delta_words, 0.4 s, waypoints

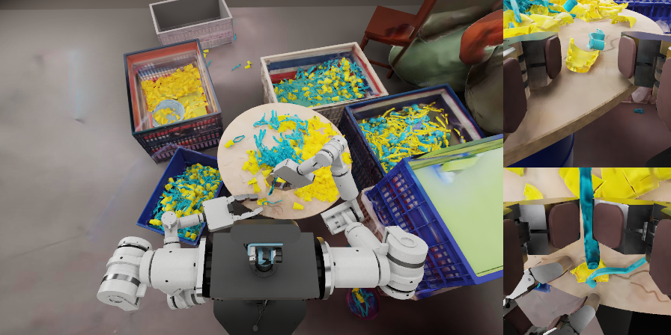R 100 1288 565, -36 92 17, 83 40 -40, 13. L 22 1335 476, 94 16 31, 31 1 -95, 63. Camera 1354, -1 89 46, 100 1 0

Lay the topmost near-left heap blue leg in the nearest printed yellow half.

R right 2 down 5 tipaway 4 cw 5 tipleft 14 close 1 L left 5 up 8 away 4 cw 1 tipright 1 open 1
